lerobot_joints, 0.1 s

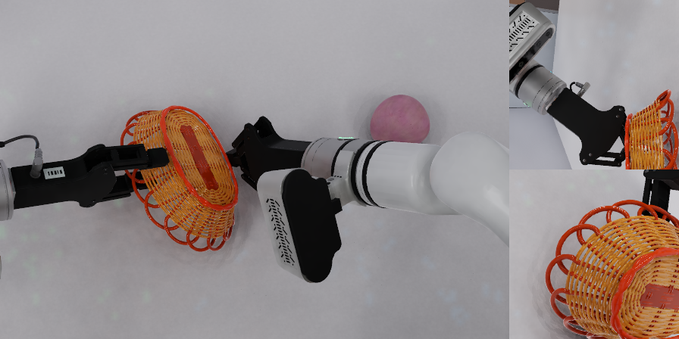R joints 50 119 -127 -35 -80 -29 48, 417 71 44, 30 65 -69, 69 35 63, 0. L joints -21 -102 97 24 56 74 34, 370 151 97, 41 -83 -38, -17 34 -92, 41. Camera 105 10 781, 38 5 -93, 12 -99 0
{"right_j1.pos": 50.2, "right_j2.pos": 119.2, "right_j3.pos": -126.9, "right_j4.pos": -35.4, "right_j5.pos": -79.6, "right_j6.pos": -28.6, "right_j7.pos": 48.4, "right_grip.pos": 0, "left_j1.pos": -21.2, "left_j2.pos": -101.6, "left_j3.pos": 97.0, "left_j4.pos": 23.5, "left_j5.pos": 55.7, "left_j6.pos": 74.2, "left_j7.pos": 34.3, "left_grip.pos": 65}

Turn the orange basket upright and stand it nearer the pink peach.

{"right_j1.pos": 49.5, "right_j2.pos": 119.7, "right_j3.pos": -125.9, "right_j4.pos": -34.3, "right_j5.pos": -79.0, "right_j6.pos": -27.6, "right_j7.pos": 46.0, "right_grip.pos": 0, "left_j1.pos": -20.6, "left_j2.pos": -102.6, "left_j3.pos": 97.1, "left_j4.pos": 27.9, "left_j5.pos": 55.7, "left_j6.pos": 71.9, "left_j7.pos": 32.1, "left_grip.pos": 46}
